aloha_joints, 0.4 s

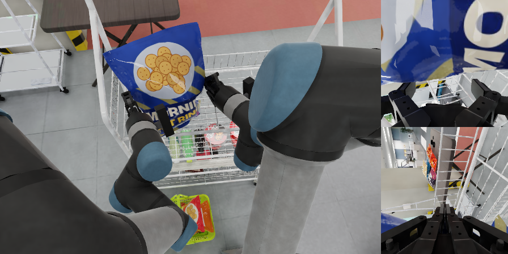R joints -194 -49 130 -237 -55 76, 612 -115 998, 85 39 -35, -33 -13 -94, 1. L joints -229 -62 139 -203 -39 41, 550 121 994, 83 24 -50, -47 -17 -86, 85. Camera 152 1 1651, 42 -7 -91, -15 -99 1
[-3.989, -1.087, 2.424, -3.539, -0.672, 0.722, 1.00, -3.386, -0.847, 2.277, -4.129, -0.954, 1.321, 0.01]

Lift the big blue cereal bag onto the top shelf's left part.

[-3.958, -1.139, 2.397, -3.506, -0.725, 0.775, 1.00, -3.368, -0.906, 2.274, -4.062, -0.979, 1.331, 0.00]
